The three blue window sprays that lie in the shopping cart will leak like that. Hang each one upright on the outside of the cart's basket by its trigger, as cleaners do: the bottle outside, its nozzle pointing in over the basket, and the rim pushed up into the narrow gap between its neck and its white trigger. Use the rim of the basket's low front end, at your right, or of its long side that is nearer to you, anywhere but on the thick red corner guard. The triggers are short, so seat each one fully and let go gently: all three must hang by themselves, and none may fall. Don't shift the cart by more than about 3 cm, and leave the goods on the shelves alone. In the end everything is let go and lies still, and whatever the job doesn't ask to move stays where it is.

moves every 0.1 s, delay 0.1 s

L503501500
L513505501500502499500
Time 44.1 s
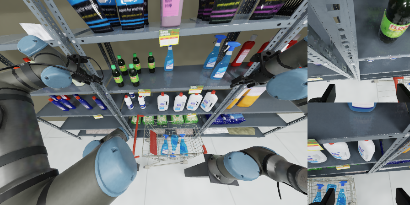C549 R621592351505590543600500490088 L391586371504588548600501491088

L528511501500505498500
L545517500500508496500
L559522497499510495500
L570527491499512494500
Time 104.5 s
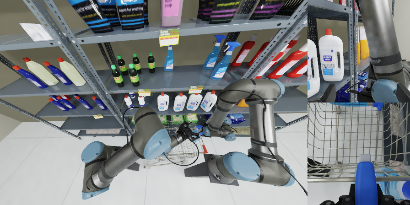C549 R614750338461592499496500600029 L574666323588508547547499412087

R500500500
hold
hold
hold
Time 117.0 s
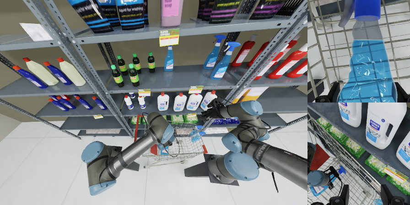C549 R581653342463582543576500565050 L513805327484598506597517484077

L505441500
L507439502
L511439503502501500490
L515438505504501499490
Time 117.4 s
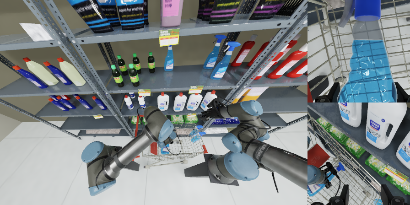C549 R581653342463582543576500565050 L515784327484598507597517484077

L520440507508502499490
L522441509510503498490
L527444511514505497490
L529445512516506496490
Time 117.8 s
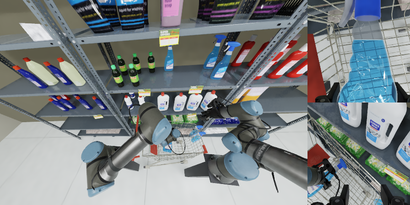C549 R581653342463582543576500565050 L522762330486598517597517482077

L533448514518507495490
L533450514519507495490
L533455514520507494490
L534458514520507494490
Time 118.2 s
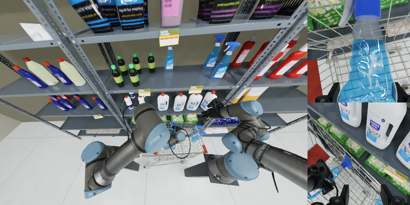C549 R581653342463582543576500565050 L534744334494592539596516478077

L533462514520507493490
L534463514519507493490
L532466514519507492490
L532468514519507492490
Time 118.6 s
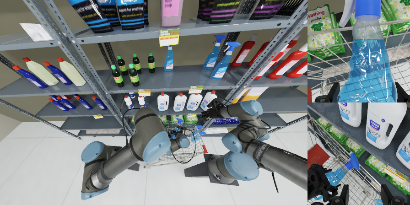C549 R581653342463582543576500565050 L546729340506579561595513473077

L531470513519507492490
L531470512519507492490
L529472512518507491490
L529473512518507490490
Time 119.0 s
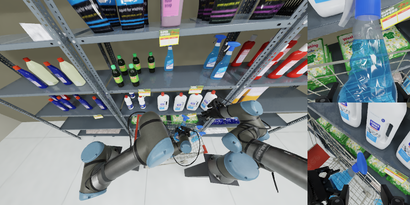C549 R581653342463582543576500565050 L557718344520561576594510468077

L527474512518507490490
L527474511518507490490
L524474510518507490490
L523475509517507489490
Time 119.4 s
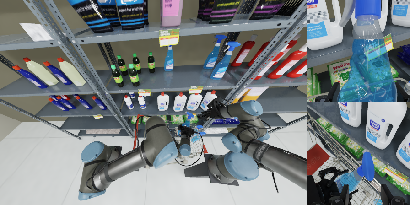C549 R581653342463582543576500565050 L567708349534539586592506461077

L520476507517507489490
L518476507517507488490
L513476505517507488490
L509475504516507487490
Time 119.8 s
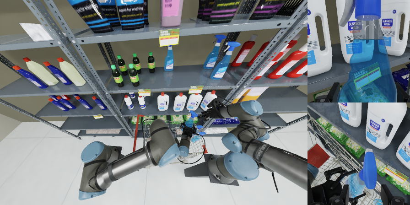C549 R581653342463582543576500565050 L575698351545514588589502454077

L504486502510504492490
L502495502504502497490
L500502501
hold
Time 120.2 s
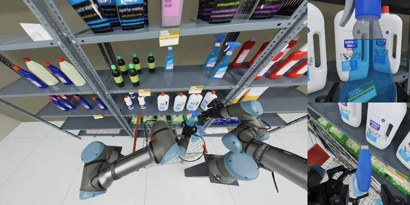C549 R581653342463582543576500565050 L576693352550500586586500450077

hold
hold
L501495497500498500490
L503492494499497500490
L505486489499495501490
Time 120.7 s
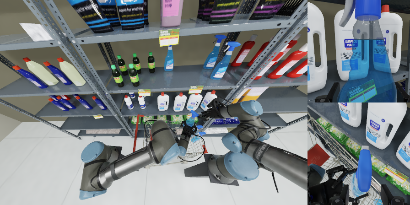C549 R581653342463582543576500565050 L576693352549501587587500451077

L507484488499495501490
L508480486499496501490
L509479487
L509480488
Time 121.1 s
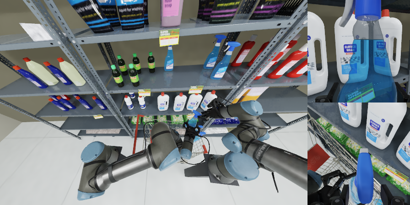C549 R581653342463582543576500565050 L579687348545502589589500455077

L508483491
L506488493
L504490495
L503494496
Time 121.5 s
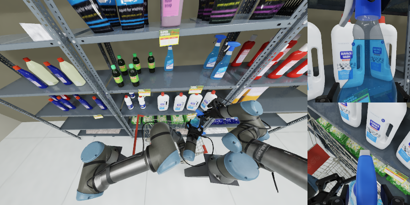C549 R581653342463582543576500565050 L581681345544503590590500455077

L502495498
L501498498
hold
hold
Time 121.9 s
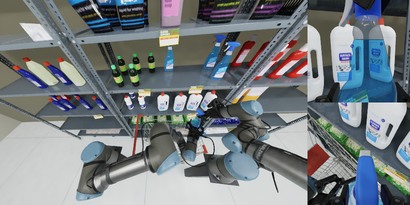C549 R581653342463582543576500565050 L582680344545503590590500455077

hold
hold
R500500500500500500460
R500500500500500500460
R500500500500500500460
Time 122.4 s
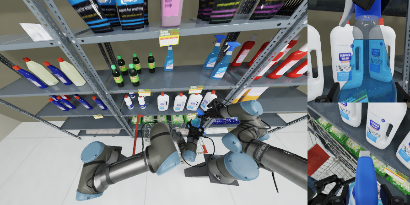C549 R581653342463582543576500565042 L582680344545503589590500455077

R501500500500500500466
R501500501500500500468
R501500501500500500468
R500500501500500500469
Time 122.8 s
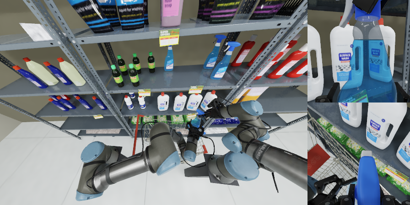C549 R581653342462582543575500566032 L582680344545503589589500455077

hold
hold
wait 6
L500500501500500500514
L500500501500500500511
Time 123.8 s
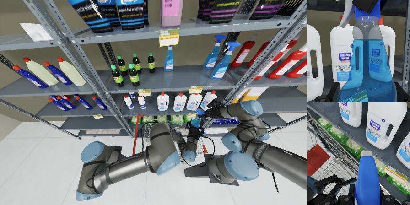C549 R581654342462582543575500566032 L582680344545503589589500455077

L500500501500500500511
L500500500500500500508
R500499500500500500470
R500499500500500500471
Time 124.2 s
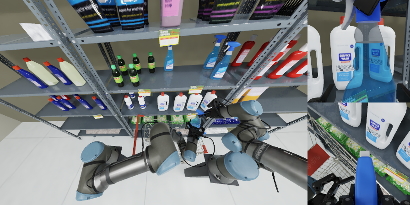C549 R581654342462582543576500566029 L582680344545502589589500455087

R500499500500500500471
R500500500501500500471
hold
hold
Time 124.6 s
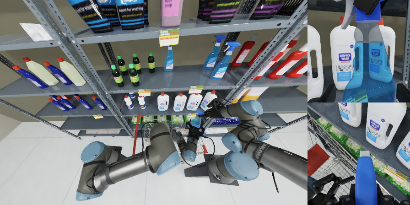C549 R581653342462582543576500566029 L582680344545502589589500455087

hold
hold
L496491492
L492482484
L489474477
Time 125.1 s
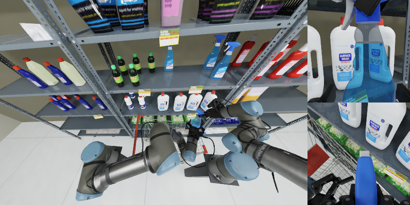C549 R581653342462582544576500566029 L581678342545503589589500455087

L489473477
L488473477
L488473477
L493482485
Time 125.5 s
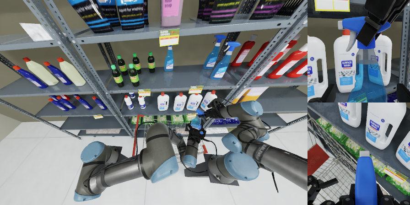C549 R581654342463582544576500566029 L577669334545503589589500455087

L497492493
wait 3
R501500500
R505503501499499498490
R512507502499498496490
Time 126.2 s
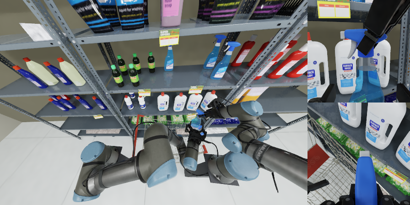C549 R581654342463582544576500566029 L576666331545502589589500455087

R519512504499496494490
R525515504499495493490
R530518504498494492490
R534521503497493492490
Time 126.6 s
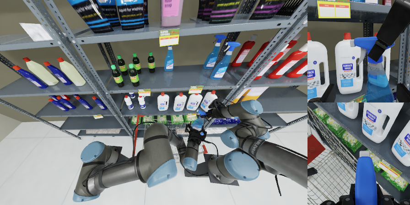C549 R588658343467585541572495569029 L576666331545502589589500455087

R538524501496492492490
R541526498496491492490
R544527495495491493490
R545529492495490494490
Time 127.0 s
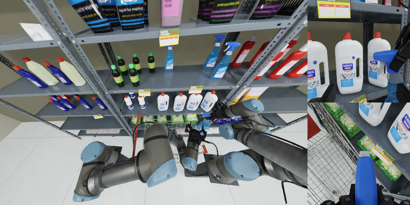C549 R602667343472590534564491576029 L576666331545502589589500455087

R546530489495490496490
R544530486495489497490
R542529484496490499490
R539528482496490500490
